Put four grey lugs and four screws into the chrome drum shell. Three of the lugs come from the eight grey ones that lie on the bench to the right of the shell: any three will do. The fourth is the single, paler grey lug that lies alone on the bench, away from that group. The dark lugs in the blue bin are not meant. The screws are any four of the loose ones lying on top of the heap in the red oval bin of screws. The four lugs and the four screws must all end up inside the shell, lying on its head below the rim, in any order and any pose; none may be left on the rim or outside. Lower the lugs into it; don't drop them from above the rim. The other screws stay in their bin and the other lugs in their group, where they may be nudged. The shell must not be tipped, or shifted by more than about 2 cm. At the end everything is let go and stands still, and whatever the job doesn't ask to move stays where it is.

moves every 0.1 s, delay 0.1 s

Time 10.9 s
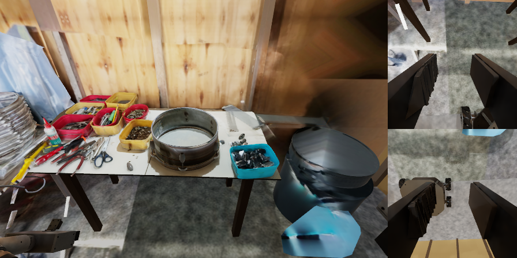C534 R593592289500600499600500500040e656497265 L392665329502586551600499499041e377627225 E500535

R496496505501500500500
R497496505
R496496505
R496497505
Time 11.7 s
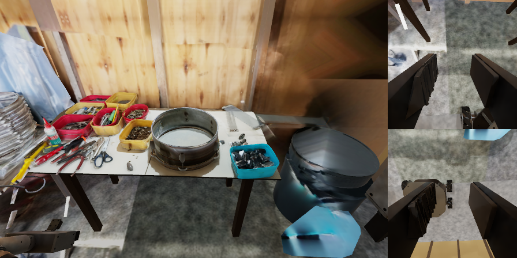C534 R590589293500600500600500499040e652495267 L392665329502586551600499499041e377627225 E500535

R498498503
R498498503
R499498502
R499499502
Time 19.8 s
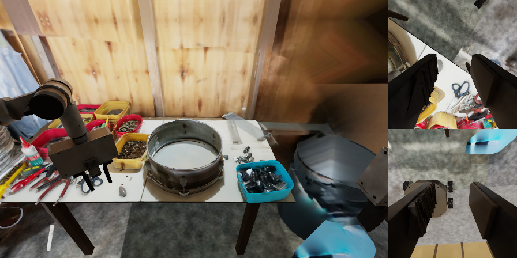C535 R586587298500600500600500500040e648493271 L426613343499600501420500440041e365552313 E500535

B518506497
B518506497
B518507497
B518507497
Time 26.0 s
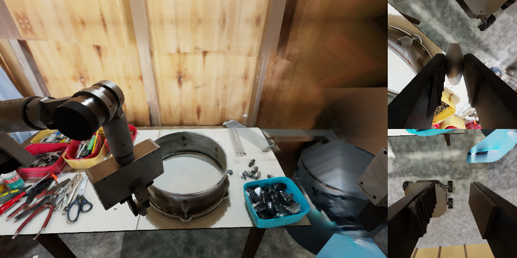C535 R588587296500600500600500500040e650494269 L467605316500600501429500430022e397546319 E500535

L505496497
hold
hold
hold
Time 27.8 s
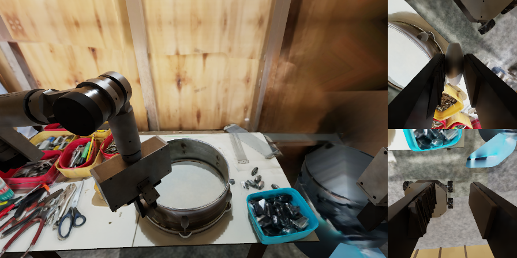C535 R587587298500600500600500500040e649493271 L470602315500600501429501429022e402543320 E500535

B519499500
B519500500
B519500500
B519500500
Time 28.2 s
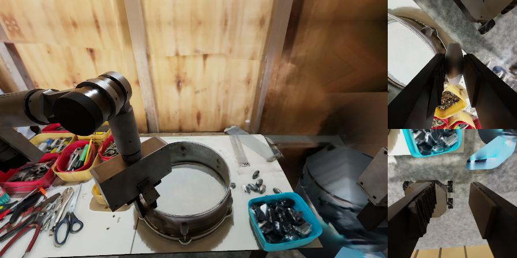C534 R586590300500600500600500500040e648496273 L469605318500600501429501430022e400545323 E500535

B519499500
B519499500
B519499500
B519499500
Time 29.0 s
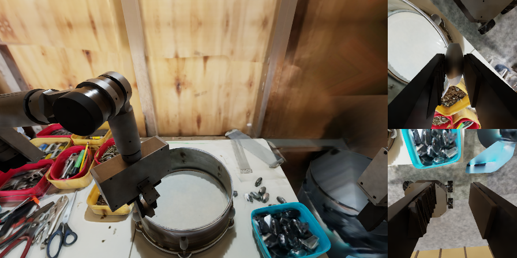C535 R589593296500600500600500499040e651500269 L473608314500600501429501430022e404549319 E500535

B519499500
B519499500
B519499500
B519499500
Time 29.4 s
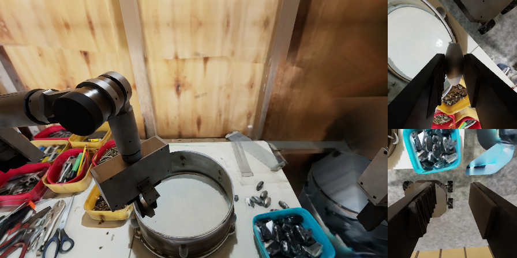C534 R588588298500600500600500499040e650494271 L471603316500600501429501430022e403543322 E500535

B519499500
B519500500
B519500500
B519500500
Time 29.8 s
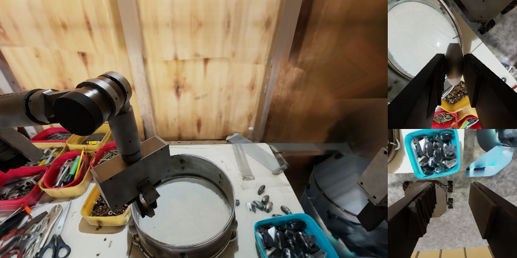C534 R585588298500600500600500499040e647494270 L469603317500600501428501430022e400544323 E500535

B519499500
B519499500
B519499500
B519499500
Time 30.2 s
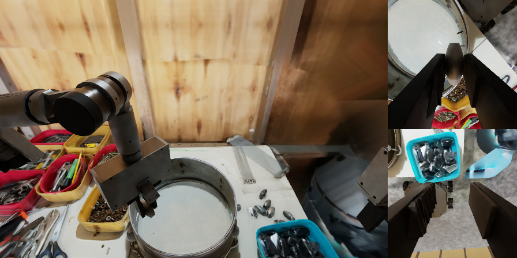C535 R587588299500600500600500500040e649494272 L470603316500600501429501429022e402544320 E500535

B519499500
B519499500
B519499500
B519499500
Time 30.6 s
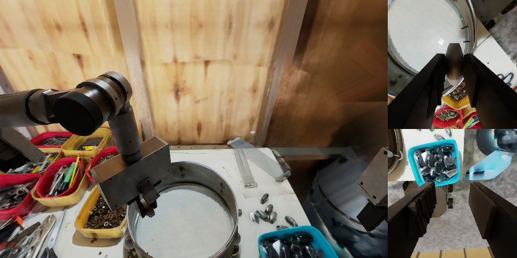C534 R587590297500600500600500499040e649496269 L470605315500600501429501430022e401545320 E500535

B519499500
B519499500
B519499500
B519499500
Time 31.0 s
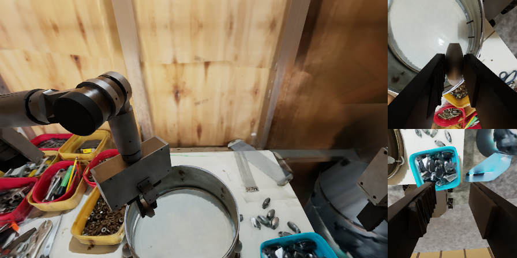C534 R587589301500600500600500500040e649495273 L470604318500600501429501430022e402545324 E500535

B519499500
B519499500
B519500500
B519500500
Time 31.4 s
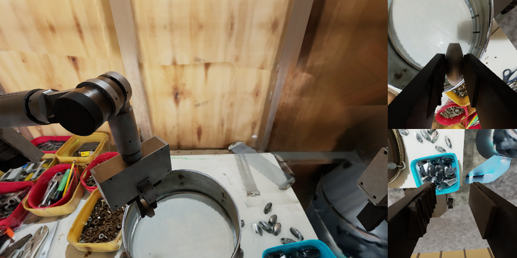C534 R587588297500600500600500499040e649495269 L471603315500600501429501430022e402544320 E500535

B519500500
B519499500
B519499500
B519499500
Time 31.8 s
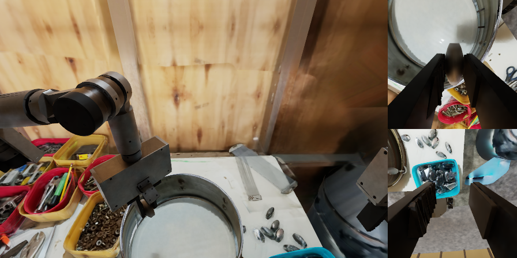C534 R589586297500600500600500500040e651492270 L472601314500600501429501429022e403541319 E500535

B519499500
B519499500
B519499500
B519499500
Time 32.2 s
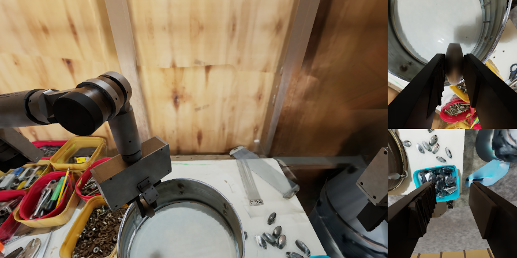C534 R587587294500600500600500500040e649494267 L470602311500600501429501429022e402543316 E500535

B519499500
B519499500
B519499500
B519499500
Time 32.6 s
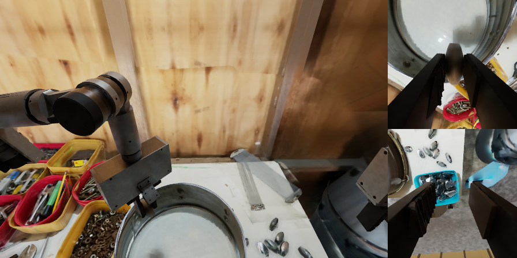C534 R589588301500600500600500499040e651494273 L473603319500600501429501430022e404543324 E500535

B514499500
B509499500
hold
hold
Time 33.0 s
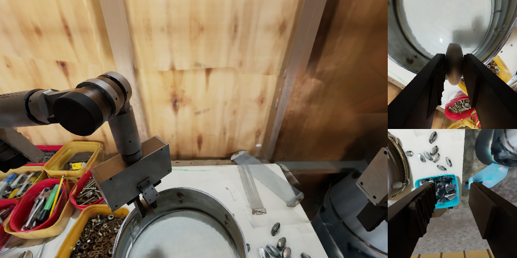C535 R586589297500600500600500500040e648495270 L469604314500600501429501429022e401544319 E500535

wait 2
R498502502e498499502
R494507509499504500500e492497508
R490514517499509500500e483495516
R487523524499513500500e476496523
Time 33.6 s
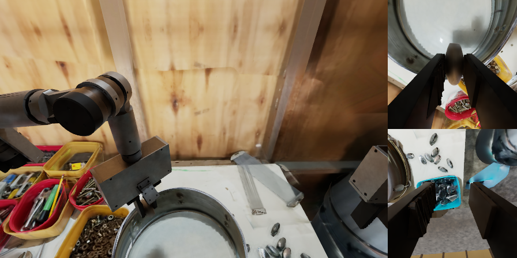C535 R584591300499600500600501496040e645494273 L470604314500600501429501429022e401544319 E500535

R484532529498515500500e468498531
R483541533498516499500e462502537
R484550535499517498500e458508541
R486558533499517498500e456516543
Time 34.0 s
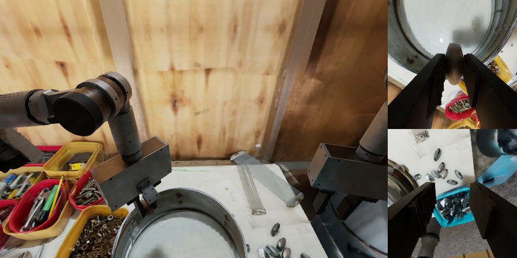C535 R576605314498600499596501473040e631495286 L469604314500600501429501429022e401544318 E500534

R488563530499515498500e457523542
R490565525500513499500e459530540
R491565518500511499500e462533535
R493560511500509499500e466535530
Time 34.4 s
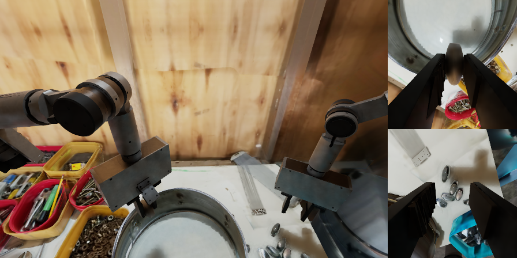C535 R570631327498600500588501452040e614504303 L469604314500600501429501429022e401544318 E500534

R494552506500508499500e474532523
R496540502499505499500e480526516
R497523500e489516509
R500509499e497506503
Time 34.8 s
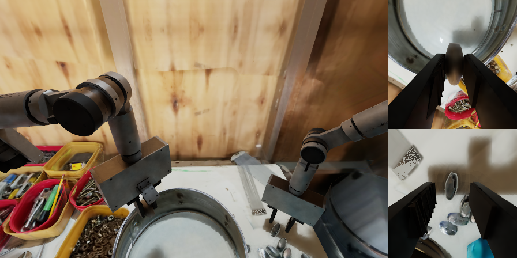C535 R567651330500600500582500443040e603516312 L469604314500600501429501429022e401544318 E500534

R500502499
hold
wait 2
L503515501e503506501
L509550500501501501490e507523501
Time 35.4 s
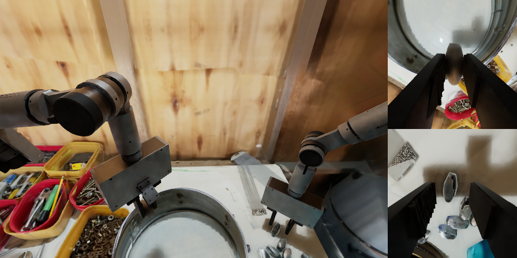C535 R567652329500600500582500443040e602517313 L470605314500600501429501429022e401546318 E500534

L510586494502503502490e510540500
L507602480500507502490e509549498
L503595470498509501490e507548495
L499561473498506500490e504532495
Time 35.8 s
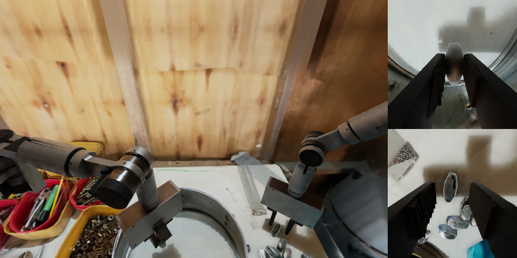C535 R567652329500600500582500443040e602517313 L474640309500600502425501434022e404560318 E500534

L497524487e501513498
L499505497
L501500500
hold
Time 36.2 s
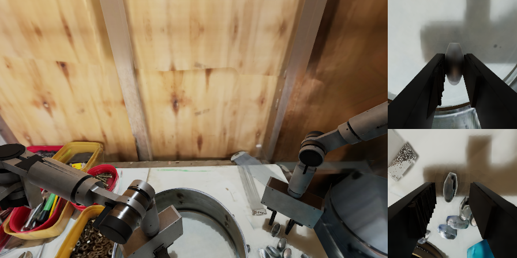C535 R567652329500600500582500443040e602518313 L474651304500600501422500437022e405567317 E500534

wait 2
R500506502501501500500 L500504500
R500511504 L499508500
R501513503 L499509500499500501490
R501511503 L500506501
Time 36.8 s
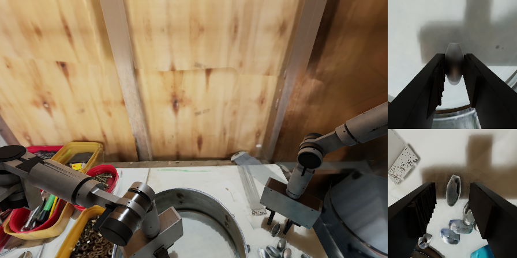C535 R567655331499600501582501442040e601519313 L474653304500600501422500437022e405568317 E500534

R501509501 L500506500
R500509499 L500509500
R500506499500500500460 L500506500500500500520
R500502500500500500460 L499501500500500500520
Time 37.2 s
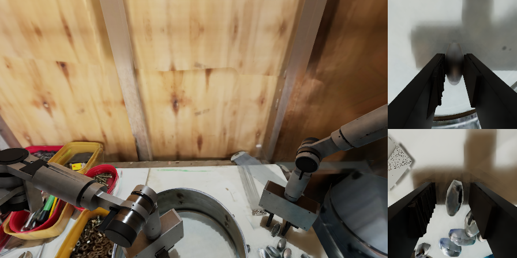C535 R567659331499600501582501442030e600522315 L474656304499600500422499437027e405570317 E500534

R500500500500500500480 L500500500500501500509
R500500500500500500480
R500500500500500500480
hold
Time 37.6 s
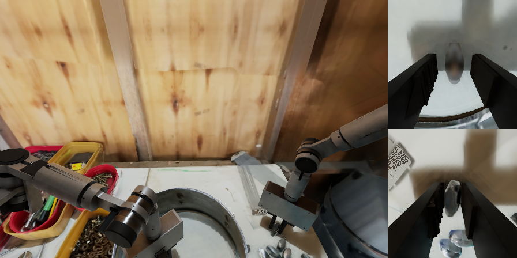C535 R567659331499600501582501442020e600521314 L473656304499600500422499438042e405569317 E500534

R500480500 L500484500
R499461499 L500468500
R493454498500493501490 L500462502500494499500
R489455495500486501490 L499462503500488499500
R483457490501484501490 L495463506500486500473
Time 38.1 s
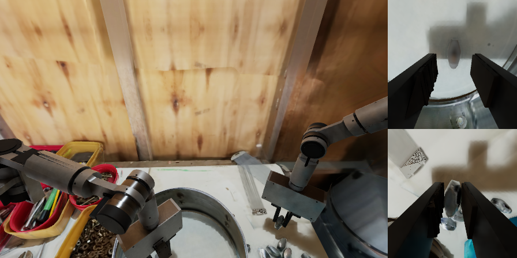C535 R567644330500600500586500449020e604512310 L473643304499600500426499433042e404564318 E500534

R477459485501482500490 L491464509500485500473e490487502
R470463479501481500490 L486464513501484499493e483488501
R465467475500482501490 L482465516500484499500
R463469473500481501490 L474467523500485500500
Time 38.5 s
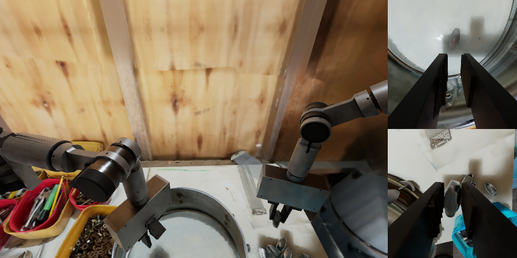C535 R556627322500600500596500473020e603503303 L468628308499600500444499417016e398557318 E500535

R462470472501481500490 L469469527500484500500
R461470472501481500490 L466470529500484500500
R462470472500481500490 L465470530501484499500
R462470472500481500490 L465470530501484499500
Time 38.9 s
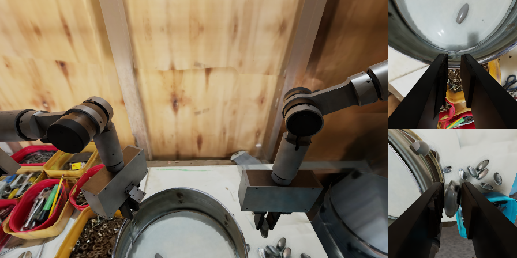C535 R540615309500600500600500502020e595496297 L454615320499600499465499406016e386550317 E500535

R461470471501481501490 L464470531500484500500
R478483483500490501490 L480483518500491500500
R495496497 L496496504
hold
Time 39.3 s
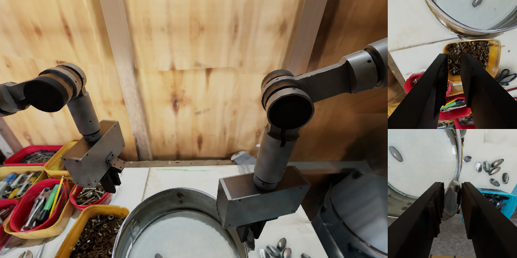C535 R528605300499600500598501522020e588493293 L443605330500600500483500401016e376546315 E500535

hold
hold
L498499504e499499500
L491499513500499500500e496496498
L482499525499498501500e492493497
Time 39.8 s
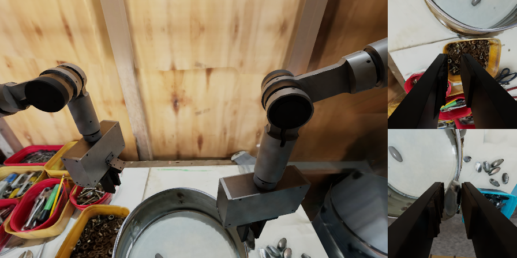C535 R528605300499600500598501522020e588493293 L442605331499600500482500402016e376546315 E500535

L471497536499497502500e489490495
L463496543500496501500e486489494
L455495545500496500500e483489492
L448494544500495500500e483489491
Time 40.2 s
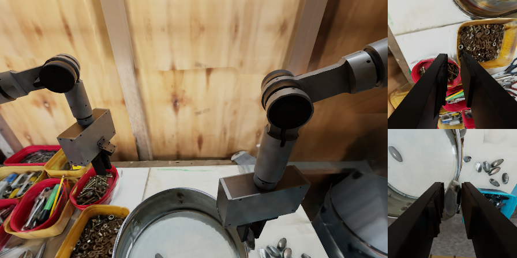C535 R528605300499600500598501522020e588493293 L429604347498600499486498401016e371542313 E500535

L445494540501495500500e484490491
L445493535501496499500e485492491
L450494527501496499500e487494492
L461495519501496499500e490496494
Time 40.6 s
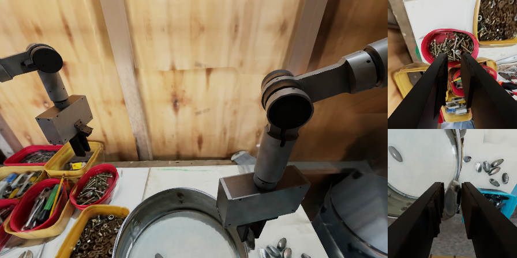C535 R528605300499600500598501522020e588493293 L405602363498600499492499400016e365538309 E500535

L477497511e494497496
L492499504e498499499
hold
hold
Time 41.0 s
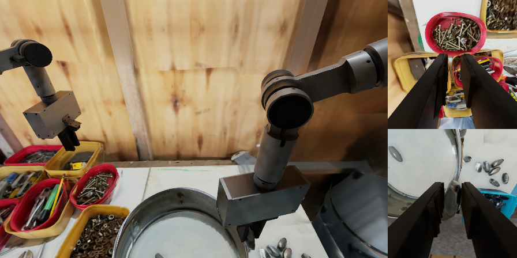C535 R528605300499600500598501522020e588493293 L397601367499600500494500400016e363537308 E500535

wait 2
L500502499500499500500e499501499
L500507499500496501500e498504500
L500514498500493501500e497507500
L501521497500490501500e495510499
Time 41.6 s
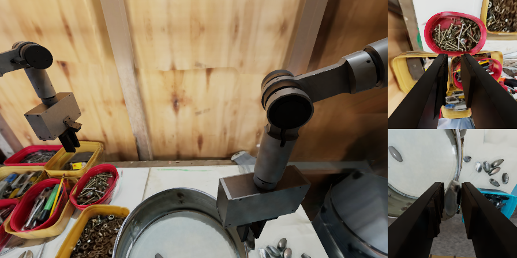C535 R528605300499600500598501522020e588493293 L397603367499600500499500400016e362538308 E500535

L500527496500487501500e495513499
L501531494500485501500e494515499
L501533491500484502500e494517498
L502535489500483501500e493518498
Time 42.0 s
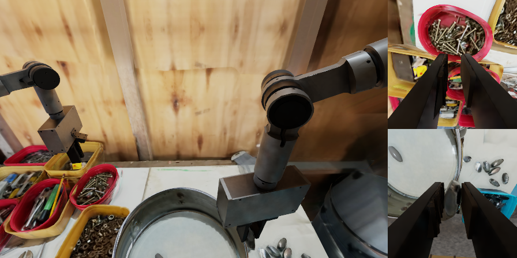C535 R528605300499600500598501522020e588493293 L398614365497600500520500402016e360544307 E500535

L502536488500482500500e492518496
L502535486500481500500e492517496
L503534485500482500500e492517495
L503532484500483500500e492516495
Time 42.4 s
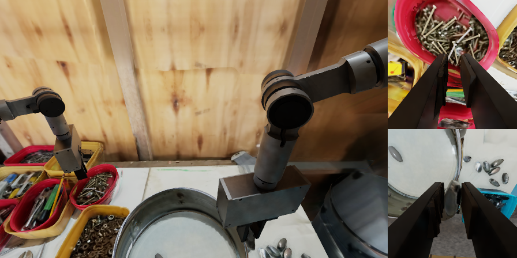C535 R528605300499600500598501522020e588493293 L399629360497600500547501412016e356551306 E500534

L503529483500483499500e492514494
L503526484500485499500e492512494
L502522486499487499500e494511495
L502517488499490499500e495509496
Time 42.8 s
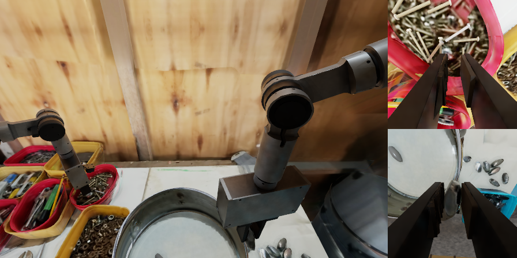C535 R528605300499600500598501522020e588493293 L401641354499600500568501427016e353557303 E500534

L502512490500492499500e496506496
L501507494500495500500e497503497
L500502498e500501500
hold
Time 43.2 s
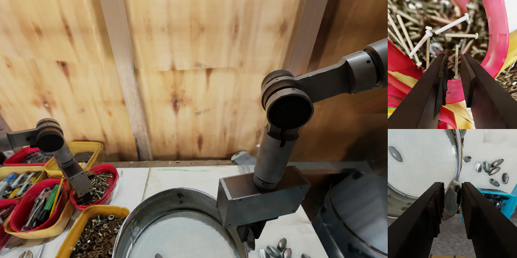C535 R528605300499600500598501522020e588493293 L402646351500600499575500434016e352559302 E500534

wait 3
R497504502500499500490e496503503
R489516508501496499490e486514511
R479531514501494499490e475528521
R471546515500492499490e468542526
